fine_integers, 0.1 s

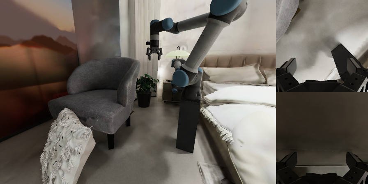R 253 -811 164, -18 -68 -71, -94 -11 33, 85. L 322 249 699, -3 -1 -100, -65 -76 2, 85. Camera -26 1219 664, 45 -86 -24, -88 -47 0
25253,-81050,16381,18905,-14803,3927,8497,32207,24900,69939,29330,-10815,-412,8495

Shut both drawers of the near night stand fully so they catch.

25352,-81906,16856,18814,-14802,4004,8493,32204,24901,69934,29330,-10815,-414,8494
